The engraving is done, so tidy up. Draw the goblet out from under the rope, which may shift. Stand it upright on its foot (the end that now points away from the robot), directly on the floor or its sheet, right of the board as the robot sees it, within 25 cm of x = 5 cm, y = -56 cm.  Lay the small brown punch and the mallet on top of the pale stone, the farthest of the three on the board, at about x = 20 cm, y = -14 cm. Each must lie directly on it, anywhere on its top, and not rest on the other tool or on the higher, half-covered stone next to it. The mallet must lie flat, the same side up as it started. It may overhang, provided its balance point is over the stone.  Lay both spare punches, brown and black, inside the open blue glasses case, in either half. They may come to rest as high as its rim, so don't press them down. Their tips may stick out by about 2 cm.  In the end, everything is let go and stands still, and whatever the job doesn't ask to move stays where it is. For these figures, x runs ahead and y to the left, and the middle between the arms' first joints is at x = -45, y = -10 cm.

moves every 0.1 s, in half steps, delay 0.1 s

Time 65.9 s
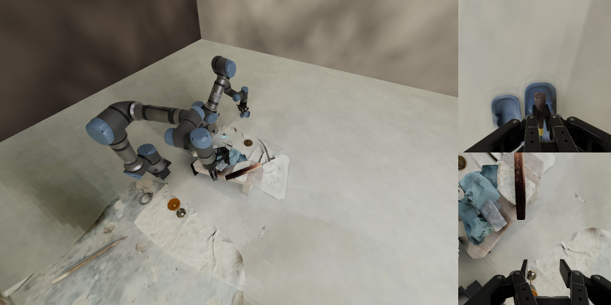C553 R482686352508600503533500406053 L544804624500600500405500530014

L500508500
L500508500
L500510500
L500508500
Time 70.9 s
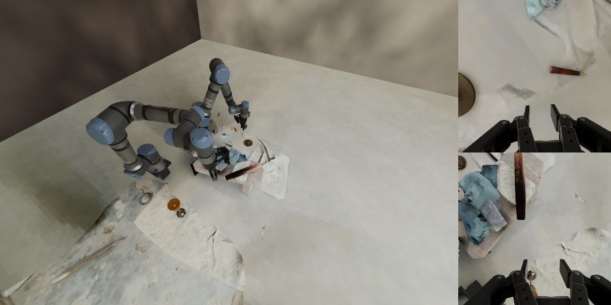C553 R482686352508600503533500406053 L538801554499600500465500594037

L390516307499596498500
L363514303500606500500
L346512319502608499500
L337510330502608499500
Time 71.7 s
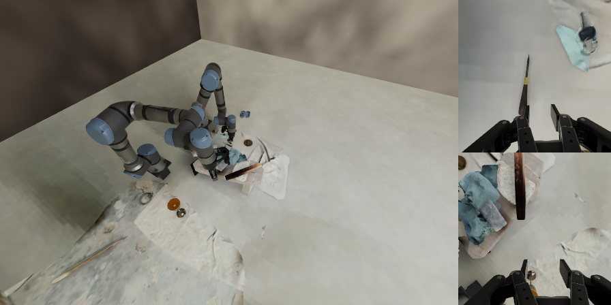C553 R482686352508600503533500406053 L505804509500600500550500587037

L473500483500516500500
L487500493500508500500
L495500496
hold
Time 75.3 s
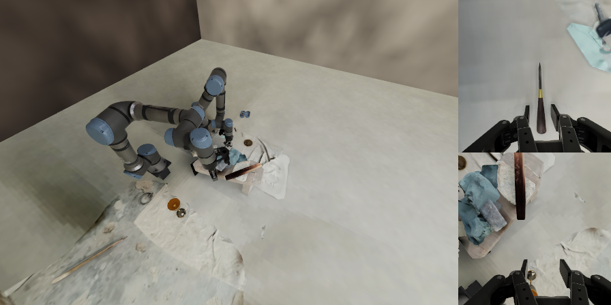C553 R482686352508600503533500406053 L501811506500600500557500582037

L500498500500502500464
L500498500500502500464
hold
L500498500500500500476
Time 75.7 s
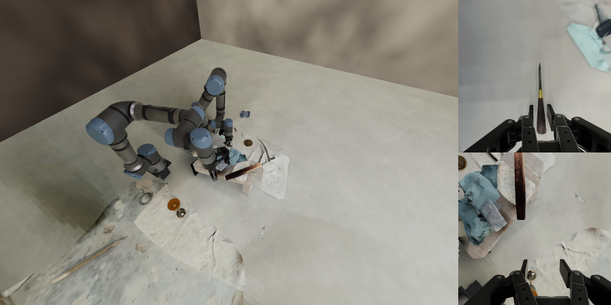C553 R482686352508600503533500406053 L501811507500600500557500582013

L502498499500500500488
L502498499499500498488
L502500499499500498488
hold
hold
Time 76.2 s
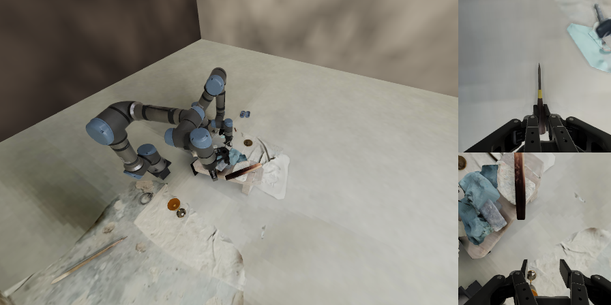C553 R482686352508600503533500406053 L501810507500600500557500582013

hold
hold
L503466505
L504430512
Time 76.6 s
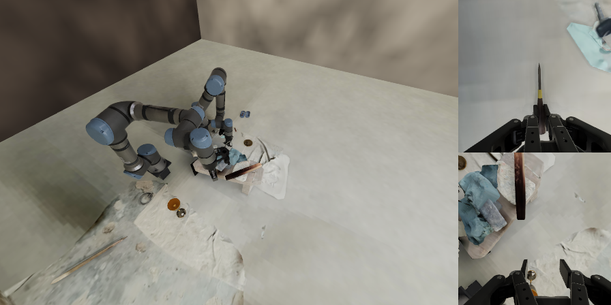C553 R482686352508600503533500406053 L501810507500600500557500582013

L513408529
L520398546
L517420541
L512446532
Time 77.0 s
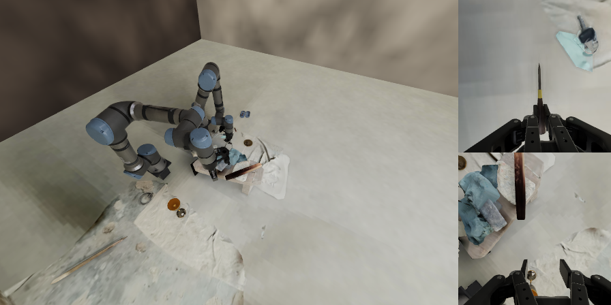C553 R482686352508600503533500406053 L502801509500600500557500582013

L508468519
L503484510
L502492504
L501496502
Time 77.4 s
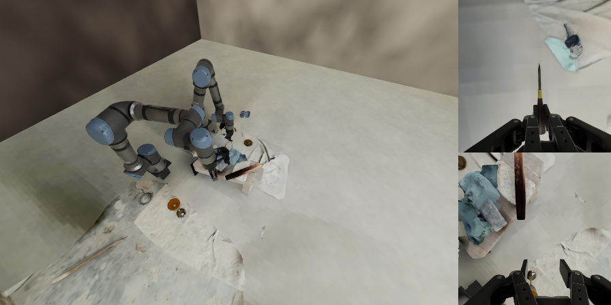C553 R482686352508600503533500406053 L503797512500600500557500582013

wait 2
L510498506500494500490
L538498521500480500490
L580500546500460500490
L630502581500434500490
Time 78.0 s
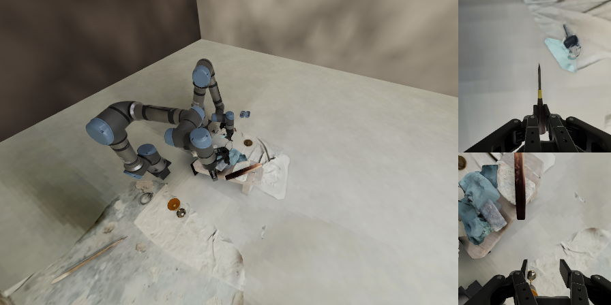C553 R482686352508600503533500406053 L505796513500600500555500584013

L673504624501408502490
L708506673501384502490
L668506649500404500490
L677506692500390500490
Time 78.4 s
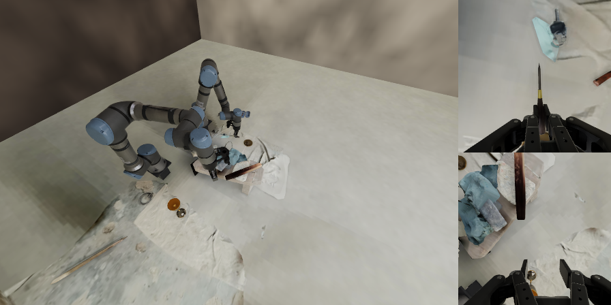C553 R482686352508600503533500406053 L527797529500600500517500599013

L676508737500378500490
L638506699500400500490
L641508747500386500490
L597506689500416500490
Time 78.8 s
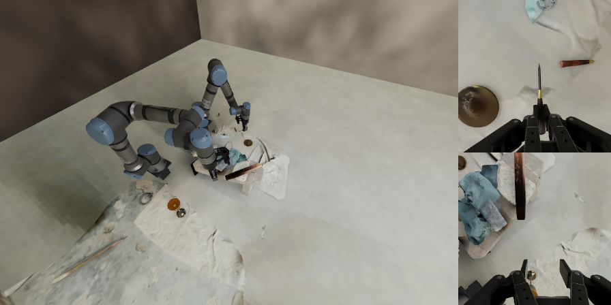C553 R482686352508600503533500406053 L546797553500600500472500596013

L597508736500400500490
L588510779500386500490
L565508732500406500490
L552508764500398500490
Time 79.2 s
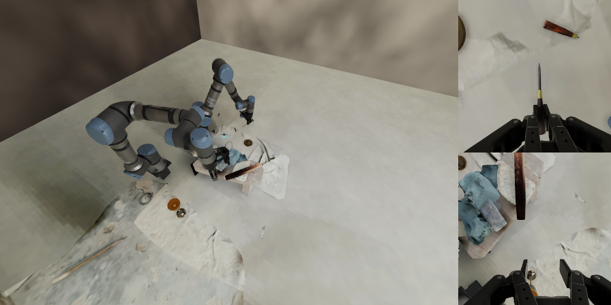C553 R482686352508600503533500406053 L558798582500600500435500576013

L532508772500398500490
L520508715500420500490
L506508714498422501490
L495508688498432501490
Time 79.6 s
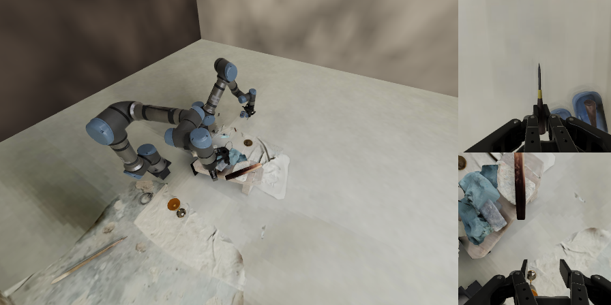C553 R482686352508600503533500406053 L562799608500600500413500550013

L492506653498444501490
L493504607500462500490
L494504566500476500490
L498502535501488502490
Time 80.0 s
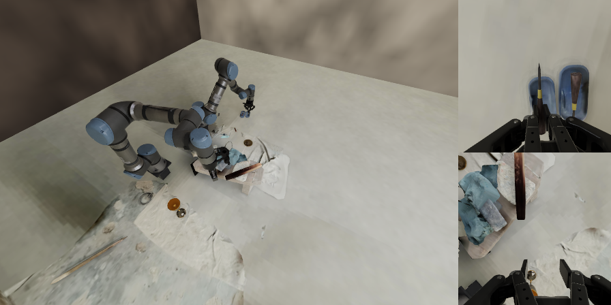C553 R482686352508600503533500406053 L562799627500600500404500528013

L498502517501494502490
L499502507
L499502503
hold
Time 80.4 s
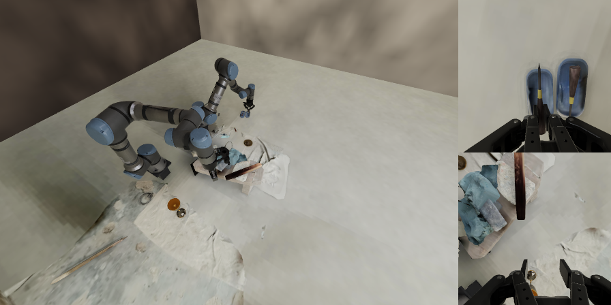C553 R482686352508600503533500406053 L561799630500600500403500524013

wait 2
L500506500
L500510500
L500514500
L501516502
L501516502
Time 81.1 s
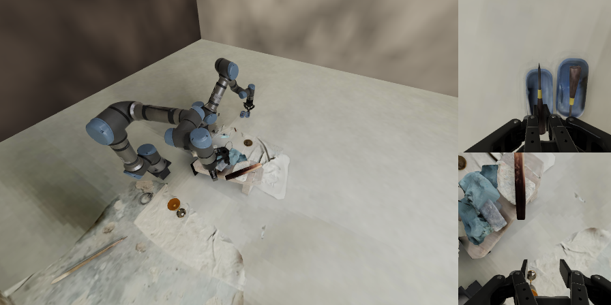C553 R482686352508600503533500406053 L561801630499600500403499524013

L501514502
L501514502
L501512502
L500510500
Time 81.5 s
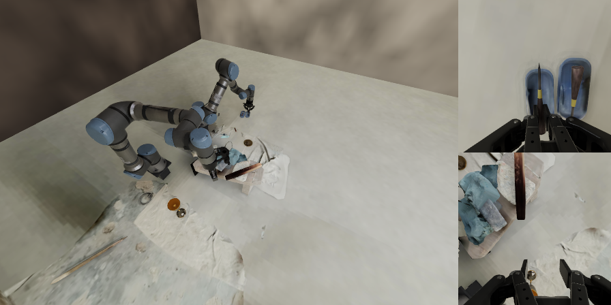C553 R482686352508600503533500406053 L561802630499600500403499524013

L500508500
L500506500
L500506500
L500508500
